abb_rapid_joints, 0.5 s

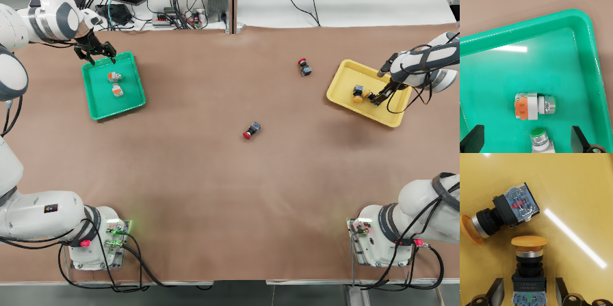R joints -24 23 10 -128 5 154 -67, 542 -644 37, 5 8 -100, 74 -67 -2, 53. L joints 8 35 -4 -92 1 129 -2, 685 587 108, 0 0 -100, 10 -99 0, 85. Camera -50 21 934, 34 1 -94, 0 -100 -1
T_ROB_R: MoveAbsJ [-23.8,22.5,9.7,-128.5,5.1,153.6,-66.8], vmax, fine, tool0;
T_ROB_R: g_MoveTo 53.2;
T_ROB_L: MoveAbsJ [7.9,35.1,-4.4,-92.2,1.2,128.6,-2.2], vmax, fine, tool0;
T_ROB_L: g_MoveTo 84.6;

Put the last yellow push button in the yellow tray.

T_ROB_R: MoveAbsJ [-24.5,14.6,9.9,-128.9,5.3,146.3,-66.8], vmax, fine, tool0;
T_ROB_R: g_MoveTo 84.6;
